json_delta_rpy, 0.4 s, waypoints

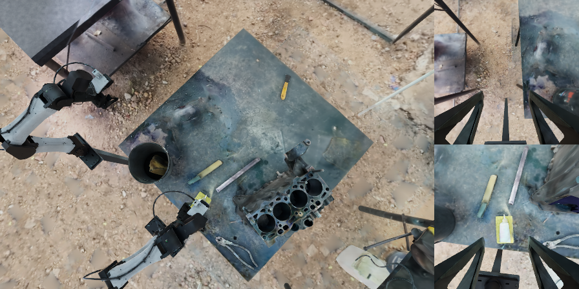R 232 -334 192, 46 6 -88, 14 -99 1, 71. L 324 299 263, 53 0 -85, -1 -100 0, 74. Camera 377 -316 1249, 11 11 -99, 70 -72 0

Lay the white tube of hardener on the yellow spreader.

{"done": true}
